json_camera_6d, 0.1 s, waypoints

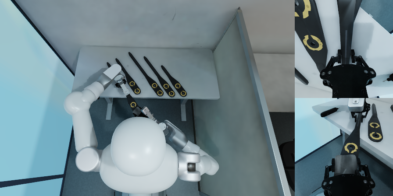R -72 102 1229, -69 -42 59, 67 -68 30, 58. L -205 -101 1319, 3 25 97, -84 53 -11, 25. Camera 1202, 2 -38 -93
{"right": {"position": [-0.072, 0.102, 1.229], "rotation": [-0.279, -0.601, -0.749, 0.670, -0.681, 0.296], "gripper": 0.058}, "left": {"position": [-0.205, -0.101, 1.319], "rotation": [0.541, 0.810, -0.228, -0.841, 0.530, -0.114], "gripper": 0.025}}

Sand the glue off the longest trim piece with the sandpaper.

{"right": {"position": [-0.070, 0.103, 1.234], "rotation": [-0.279, -0.603, -0.747, 0.677, -0.676, 0.292], "gripper": 0.040}, "left": {"position": [-0.206, -0.102, 1.318], "rotation": [0.544, 0.810, -0.218, -0.839, 0.531, -0.122], "gripper": 0.011}}
